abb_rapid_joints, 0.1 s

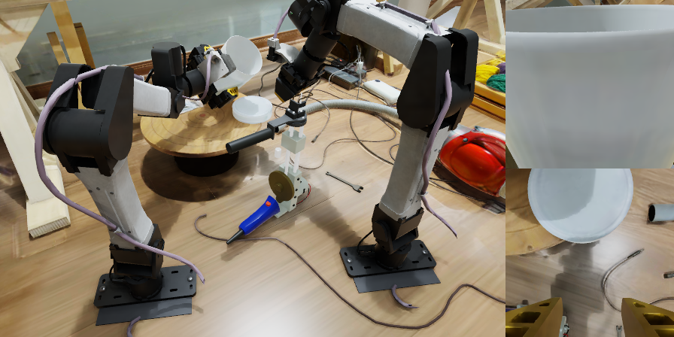R joints 22 96 99 -70 -9 -18, 346 -91 236, 31 30 -90, 67 -74 -2, 38. L joints -14 89 54 29 34 47, 428 64 264, 68 -73 -9, -57 -44 -70, 92. Camera -339 86 615, 74 -10 -67, -13 -99 0
T_ROB_R: MoveAbsJ [22.3,95.5,99.5,-69.7,-9.0,-17.8], vmax, fine, tool0;
T_ROB_R: g_MoveTo 37.7;
T_ROB_L: MoveAbsJ [-13.8,89.2,54.1,28.5,33.6,47.4], vmax, fine, tool0;
T_ROB_L: g_MoveTo 92.4;

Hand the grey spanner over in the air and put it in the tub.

T_ROB_R: MoveAbsJ [19.6,91.9,93.1,-68.6,-9.9,-22.0], vmax, fine, tool0;
T_ROB_R: g_MoveTo 38.0;
T_ROB_L: MoveAbsJ [-13.3,86.3,51.7,28.5,32.7,43.0], vmax, fine, tool0;
T_ROB_L: g_MoveTo 87.8;
